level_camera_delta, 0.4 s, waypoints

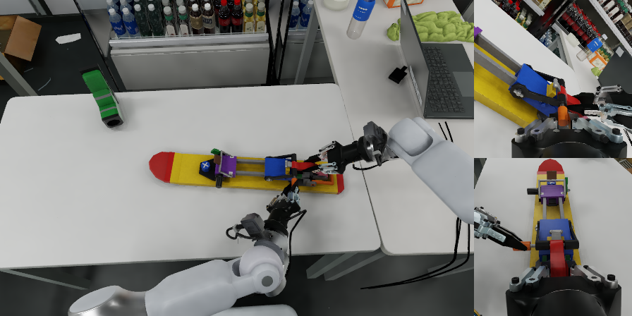R 197 828 408, -74 67 5, 7 1 100, 22. L 161 821 353, 41 36 84, 70 -71 -4, 15. Camera 896, 0 88 47, 100 0 0

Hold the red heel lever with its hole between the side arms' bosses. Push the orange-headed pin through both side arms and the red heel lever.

R500500500500500500485 L500500511500500500485
